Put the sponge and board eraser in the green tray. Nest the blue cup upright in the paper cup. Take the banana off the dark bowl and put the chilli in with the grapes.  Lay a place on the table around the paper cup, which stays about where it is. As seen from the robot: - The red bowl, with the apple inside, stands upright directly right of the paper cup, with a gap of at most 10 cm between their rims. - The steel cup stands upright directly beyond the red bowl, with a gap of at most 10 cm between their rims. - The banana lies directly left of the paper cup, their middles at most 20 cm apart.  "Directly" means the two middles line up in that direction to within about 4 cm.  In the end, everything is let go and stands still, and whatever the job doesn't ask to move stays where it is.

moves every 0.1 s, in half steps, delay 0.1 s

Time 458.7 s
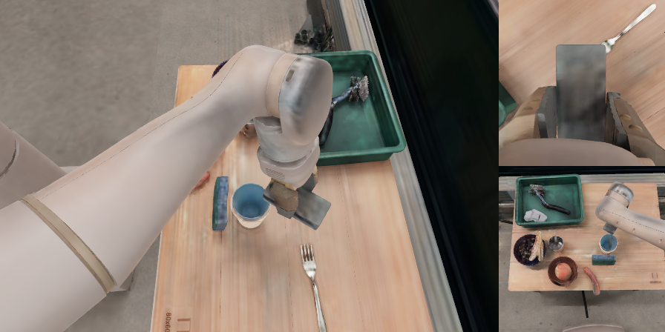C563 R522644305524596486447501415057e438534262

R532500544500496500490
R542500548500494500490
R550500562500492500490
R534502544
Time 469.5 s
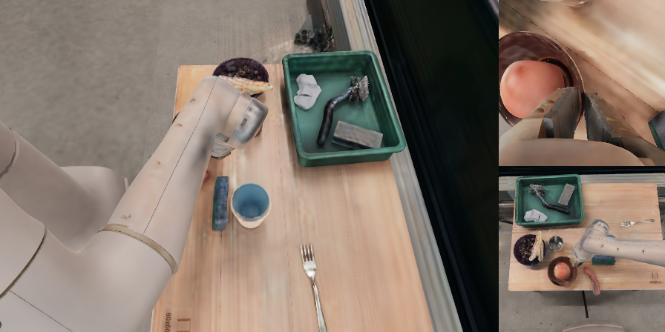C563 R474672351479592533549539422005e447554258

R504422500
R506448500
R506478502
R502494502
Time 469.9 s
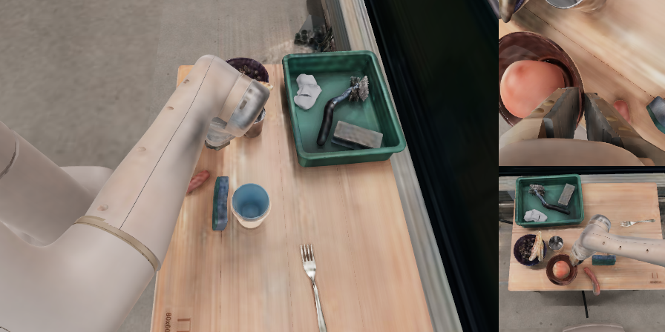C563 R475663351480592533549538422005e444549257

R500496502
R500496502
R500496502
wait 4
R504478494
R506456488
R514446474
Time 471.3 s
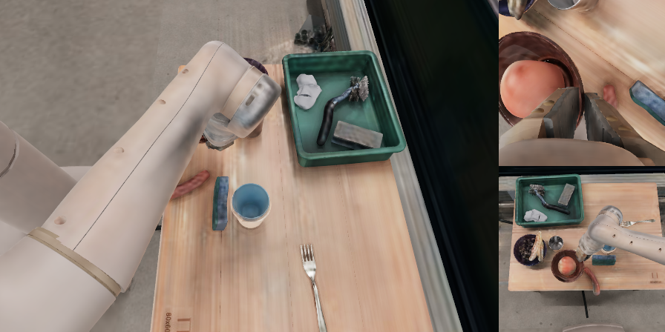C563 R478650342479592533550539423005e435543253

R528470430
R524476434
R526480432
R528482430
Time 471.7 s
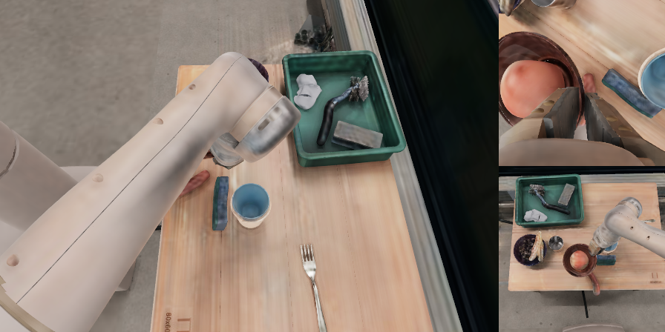C563 R483643328480592533550539423005e428541248

R526484430
R526488430
R526492430
R526494430
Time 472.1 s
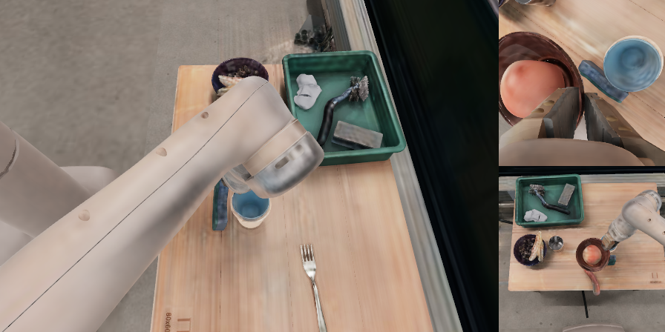C563 R489639313480592533550538422005e424541245

R524498430
R524500428
R524502430
R524506430e500498496
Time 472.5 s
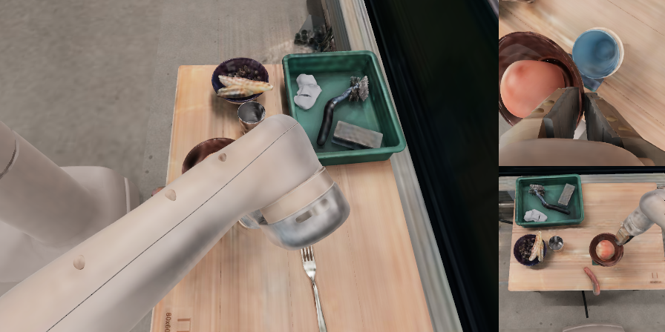C563 R493638301480592533550538422005e422542242

R524510430e504498498
R528508434
R526514438
R524522436
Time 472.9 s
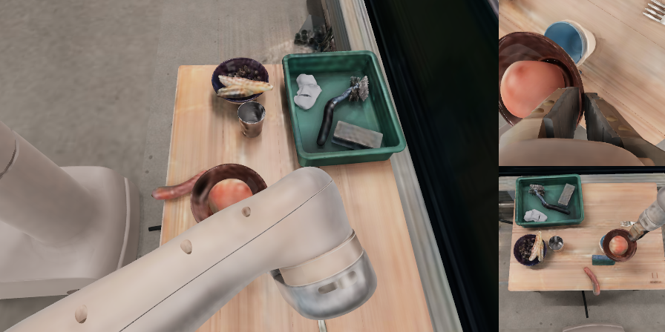C563 R499639285480592533550538422005e423543241

R520522442
R520526442e516506502
R522532438e520506504
R518524456
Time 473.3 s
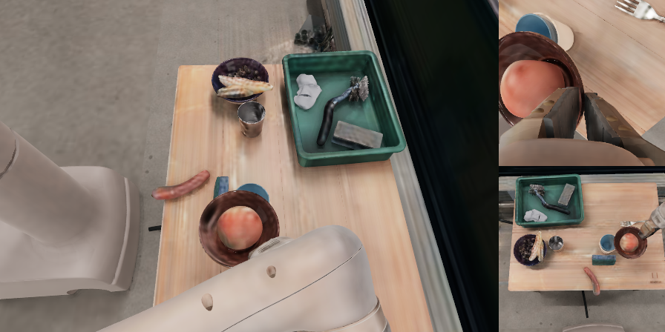C563 R503644272480592533549538422005e425547239

R516532464
R518544454
R512538462
R510544468e522514504
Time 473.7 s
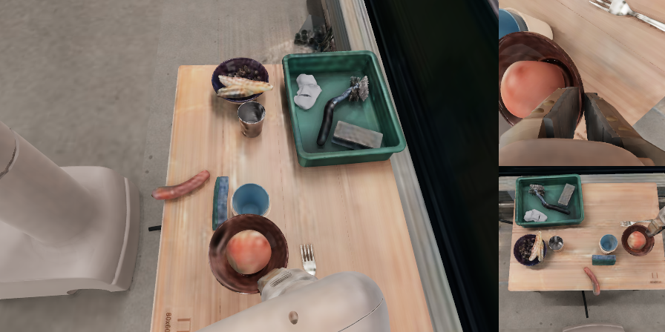C563 R506649265481592533549539422005e428550239

R512556464e528518506
R508542476
R506546488
R508552486
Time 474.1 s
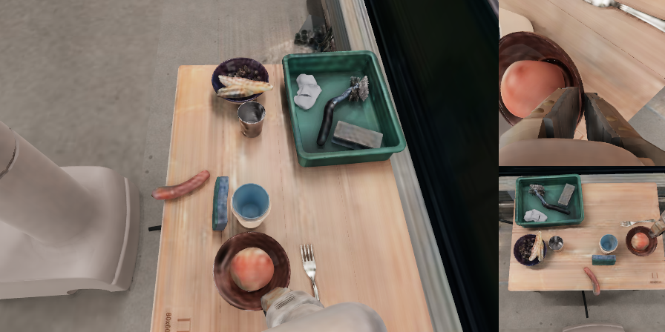C563 R508657259480592533549539422005e432553239

R502552486
R500544494
R502540496
R500534496e514508506
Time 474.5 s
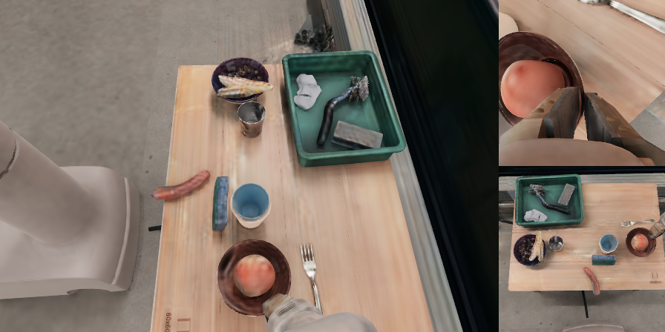C563 R509666258480592533549539422005e434558238

R500528498e514502508
R498522500
R498520502
R496522500
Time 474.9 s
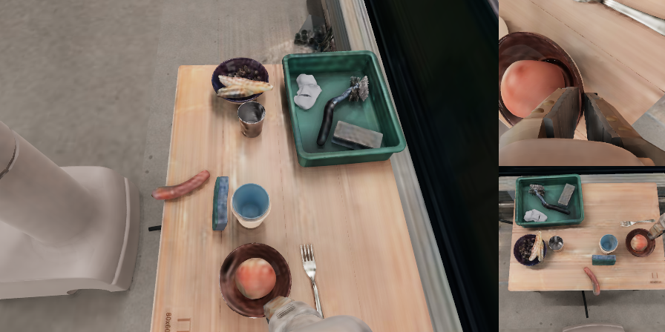C563 R510670257481592533549538422005e436559239

R498520500
R498520498
R498516498
R498510498498500500519
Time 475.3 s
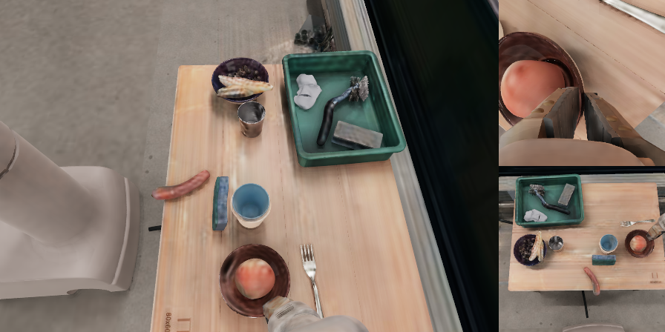C563 R509673257480592534549539422005e436561239

R498506500498500500519
R498504500498498502514
R498504498
R500504498
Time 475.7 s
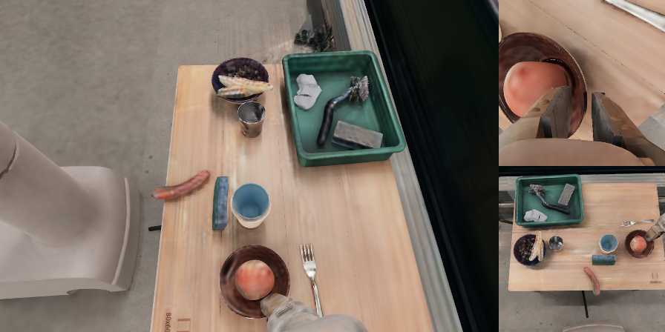C563 R509674258480592533549539422023e437561239

R500502496
R500502498
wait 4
R504478492
R508454486
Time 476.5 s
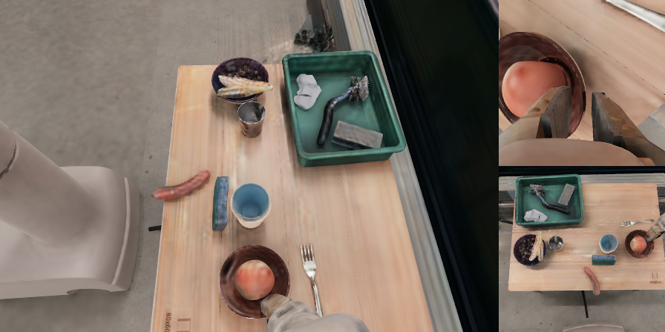C563 R509674257479592532549538422023e437560239

R510440494500504498500
R508440504500506498500
R498444520500514496508
R492450536500520494508
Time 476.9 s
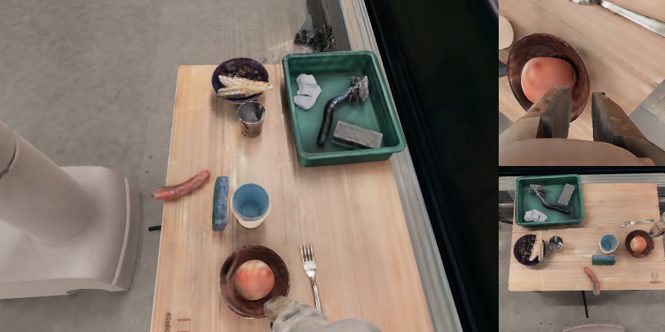C563 R510663257482593533545538419026e434554240

R486456540498528494514
R484460542496534492511
R482468538494536492514
R484472532494536492509
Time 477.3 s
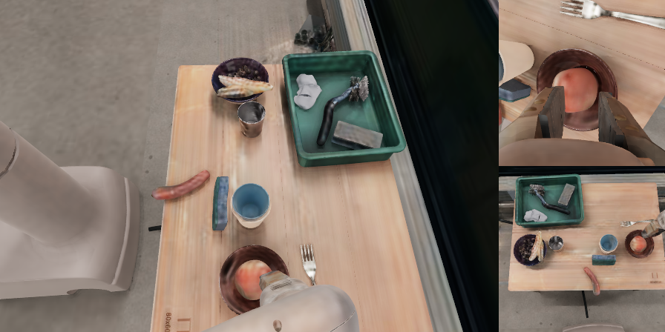C563 R508657265493594534528534411041e426546240

R484476534494534492513
R482478536494534494509
R482478536494534494512
R484480536494534494508
